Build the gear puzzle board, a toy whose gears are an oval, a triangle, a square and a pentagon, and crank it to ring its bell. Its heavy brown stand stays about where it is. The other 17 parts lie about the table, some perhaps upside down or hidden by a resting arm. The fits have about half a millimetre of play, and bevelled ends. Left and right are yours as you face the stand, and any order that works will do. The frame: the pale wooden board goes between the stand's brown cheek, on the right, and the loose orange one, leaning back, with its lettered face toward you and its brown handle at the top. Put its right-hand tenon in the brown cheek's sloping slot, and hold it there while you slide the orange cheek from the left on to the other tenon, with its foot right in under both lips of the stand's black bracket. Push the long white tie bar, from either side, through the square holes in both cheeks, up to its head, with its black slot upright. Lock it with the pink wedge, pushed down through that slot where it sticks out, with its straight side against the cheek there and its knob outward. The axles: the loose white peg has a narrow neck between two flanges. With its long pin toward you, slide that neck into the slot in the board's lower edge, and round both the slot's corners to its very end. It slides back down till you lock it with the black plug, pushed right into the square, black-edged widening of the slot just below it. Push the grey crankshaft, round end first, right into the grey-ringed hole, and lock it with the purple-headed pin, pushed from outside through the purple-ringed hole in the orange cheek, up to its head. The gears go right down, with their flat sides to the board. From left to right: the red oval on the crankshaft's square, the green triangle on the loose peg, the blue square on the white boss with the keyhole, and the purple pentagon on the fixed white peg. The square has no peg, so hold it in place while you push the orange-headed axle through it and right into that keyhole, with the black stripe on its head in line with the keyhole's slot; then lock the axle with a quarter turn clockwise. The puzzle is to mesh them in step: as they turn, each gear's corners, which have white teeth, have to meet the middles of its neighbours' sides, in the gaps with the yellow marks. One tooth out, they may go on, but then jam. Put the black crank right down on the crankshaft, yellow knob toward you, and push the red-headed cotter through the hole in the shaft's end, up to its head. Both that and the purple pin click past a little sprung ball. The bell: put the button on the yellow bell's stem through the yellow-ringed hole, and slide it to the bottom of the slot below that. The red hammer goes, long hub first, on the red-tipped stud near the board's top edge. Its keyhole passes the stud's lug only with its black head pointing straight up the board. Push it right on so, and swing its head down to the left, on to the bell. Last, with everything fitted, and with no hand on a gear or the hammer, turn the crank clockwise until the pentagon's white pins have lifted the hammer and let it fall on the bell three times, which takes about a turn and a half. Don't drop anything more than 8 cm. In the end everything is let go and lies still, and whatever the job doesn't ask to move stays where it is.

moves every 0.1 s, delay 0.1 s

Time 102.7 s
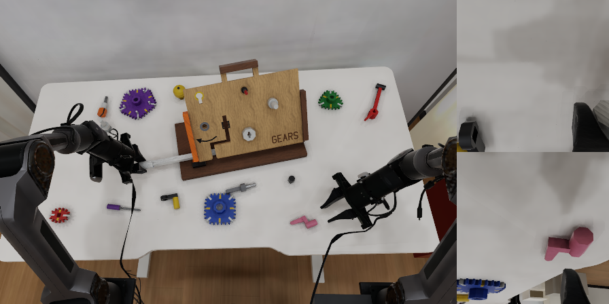C565 R552705296438575475537500407030 L425710333527596505483500599022

L500500501500500500479
L499500501500500500479
L500500501500500500479
L503500502
L505500502
L508500503
L510500503
L511500504
